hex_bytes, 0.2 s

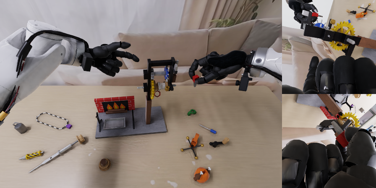R 174 311 374, -85 41 -32, 28 -16 -95, 11, tips -3 -141 197, 12 -156 196, -4 -123 119, -5 -129 104, 21 -117 97. L -33 263 416, 96 -25 -13, 28 84 46, 67, tips -43 117 205, -17 196 203, -4 127 108, 4 136 94, 15 128 80. Camera 622, -1 72 70, 100 1 0

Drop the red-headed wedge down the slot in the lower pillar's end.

88B5AC89B95562D732FFF8008008008008008008008008008008008008008008006688D792E607924984425800800800800800800800800800800800800800800800
